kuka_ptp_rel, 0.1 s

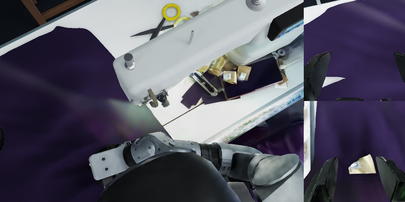R joints -26 -7 48 -16 -11 46 38, 171 111 41, 13 79 -60, 99 -16 -1, 49. L joints -29 46 20 7 -10 51 -49, 347 293 107, 74 -28 -61, -33 -94 4, 82. Camera 108 4 723, 21 -11 -97, -47 -88 0

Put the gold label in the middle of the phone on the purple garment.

R: PTP_REL {A1 1.84, A2 -2.90, A3 -1.37, A4 -3.93, A5 0.11, A6 1.13, A7 0.71}
R: GRIP(48.8)
